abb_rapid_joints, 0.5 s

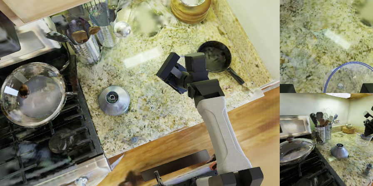R joints -9 100 87 -45 -17 -43, 419 -44 127, 54 21 -82, 58 -79 18, 30. Camera 246 165 903, 22 -7 -97, -33 -94 0
MoveAbsJ [-8.8,100.3,87.3,-45.4,-17.1,-43.3], vmax, fine, tool0;
g_MoveTo 29.8;

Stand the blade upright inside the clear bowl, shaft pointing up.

MoveAbsJ [-1.1,84.2,78.1,-52.8,-14.8,-34.4], vmax, fine, tool0;
g_MoveTo 29.3;
